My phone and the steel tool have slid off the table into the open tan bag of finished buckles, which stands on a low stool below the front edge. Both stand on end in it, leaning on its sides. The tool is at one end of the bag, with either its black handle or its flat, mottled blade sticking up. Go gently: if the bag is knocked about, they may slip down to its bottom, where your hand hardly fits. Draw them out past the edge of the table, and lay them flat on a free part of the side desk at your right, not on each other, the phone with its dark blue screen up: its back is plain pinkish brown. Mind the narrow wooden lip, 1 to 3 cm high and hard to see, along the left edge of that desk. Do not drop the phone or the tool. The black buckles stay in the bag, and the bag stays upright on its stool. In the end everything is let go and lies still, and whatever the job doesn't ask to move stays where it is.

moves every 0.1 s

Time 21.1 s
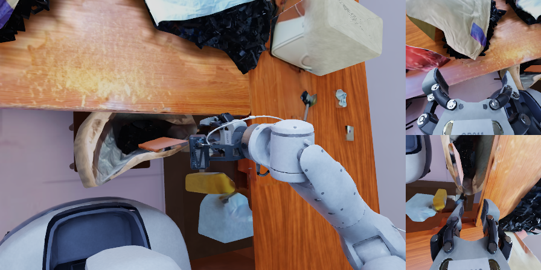C560 R590664276482596524481473594040e661605210 L462629290517561577598501478126e466617168

R482507488496496498500e494492519
R489506491497496497500
R489507490496496497500
R488507489496497498500
R491505492497498498500e496490516
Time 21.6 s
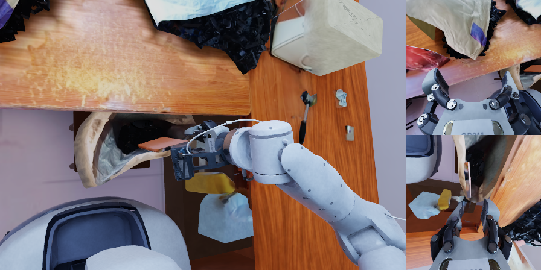C560 R582668270485598515473482595040e657605217 L462629290517561577598501478126e466617168

R493504494497498498500e499486518
R496502497498498498500
R496502497498498499500
R496503496
R496503496499499499500e499488513
